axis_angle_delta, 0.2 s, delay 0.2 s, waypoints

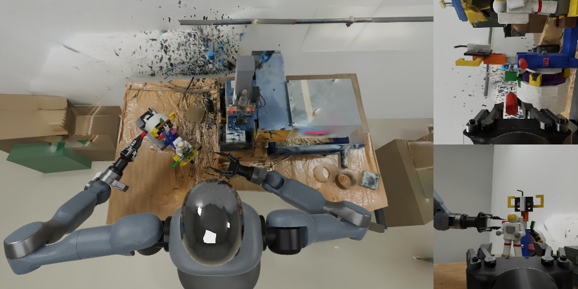R 325 13 194, 33 94 12, 94 -34 6, 71. L 427 352 224, 85 -52 0, 0 0 -100, 30. Camera -16 -15 1283, 36 1 -93, -1 -100 -1

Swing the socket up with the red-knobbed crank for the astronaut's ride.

right position: 0.0 0.0 0.0; rotation: -0.17 0.87 -0.47 0.7; gripper: 7.1
left position: 0.2 0.3 0.4; rotation: -0.33 -0.75 0.58 0.8; gripper: 0.3
